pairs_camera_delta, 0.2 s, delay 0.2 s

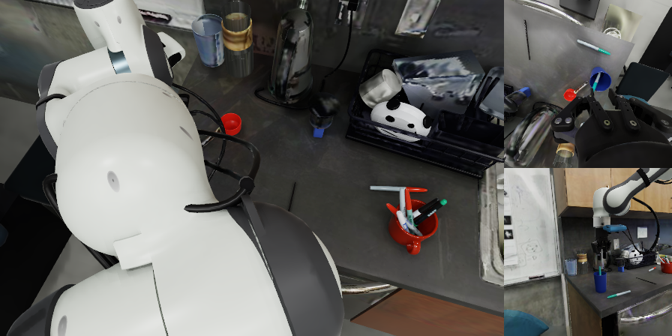R -191 -100 804, 6 41 91, -100 -1 7, 40. Camera 836, -2 -50 -86

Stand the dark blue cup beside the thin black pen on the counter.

position x=-7 y=-9 z=+6 rotation rx=-0.3 ry=+0.1 rz=+1.0
